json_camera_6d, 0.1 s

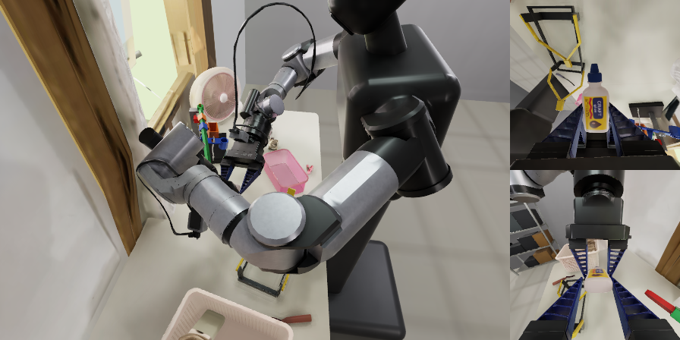R -63 51 795, -32 81 -50, -92 -14 36, 54. L -73 84 791, 30 43 85, -91 -13 38, 46. Camera 828, 1 -70 -71
{"right": {"position": [-0.063, 0.051, 0.795], "rotation": [-0.224, -0.577, -0.785, -0.921, -0.138, 0.364], "gripper": 0.054}, "left": {"position": [-0.073, 0.084, 0.791], "rotation": [-0.278, 0.891, -0.358, -0.914, -0.131, 0.385], "gripper": 0.046}}

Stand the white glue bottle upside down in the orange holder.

{"right": {"position": [-0.065, 0.051, 0.797], "rotation": [-0.227, -0.577, -0.784, -0.918, -0.141, 0.370], "gripper": 0.013}, "left": {"position": [-0.072, 0.084, 0.791], "rotation": [-0.278, 0.892, -0.358, -0.914, -0.130, 0.385], "gripper": 0.002}}
